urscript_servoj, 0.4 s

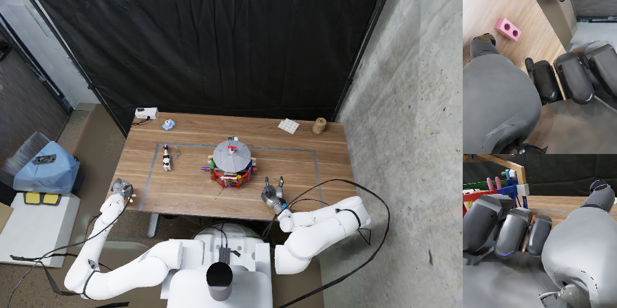R joints 33 -62 -157 -121 -159 14 55, 483 -224 122, 88 12 45, -24 -72 65, 83, tips -85 -118 230, -81 -215 229, -31 -138 134, -12 -143 127, 7 -146 125. L joints 110 63 -31 -103 64 -4 -15, 364 619 56, -6 59 -80, 99 12 1, 53, tips -58 140 221, -57 205 222, -18 147 127, 0 153 117, 17 159 112. Camera -125 -11 1378, 51 2 -86, 5 -100 1
servoj([0.5722, -1.0863, -2.7385, -2.1191, -2.7808, 0.2443, 0.9545]) # right
rq_move(35) # right
set_thumb([-0.085, -0.118, 0.230]) # right
set_index([-0.081, -0.215, 0.229]) # right
set_middle([-0.031, -0.138, 0.134]) # right
set_ring([-0.012, -0.143, 0.127]) # right
set_little([0.007, -0.146, 0.125]) # right
servoj([1.9184, 1.1055, -0.5397, -1.8055, 1.1249, -0.0652, -0.2596]) # left
rq_move(112) # left
set_thumb([-0.058, 0.140, 0.221]) # left
set_index([-0.057, 0.205, 0.222]) # left
set_middle([-0.018, 0.147, 0.127]) # left
set_ring([0.000, 0.153, 0.117]) # left
set_little([0.017, 0.159, 0.112]) # left

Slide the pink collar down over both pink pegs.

rq_move(29) # right
set_thumb([-0.084, -0.118, 0.230]) # right
set_index([-0.081, -0.215, 0.230]) # right
servoj([1.8549, 1.1427, -0.4465, -1.6689, 1.1285, -0.0950, -0.1468]) # left
rq_move(136) # left
set_thumb([-0.056, 0.144, 0.221]) # left
set_index([-0.056, 0.202, 0.222]) # left
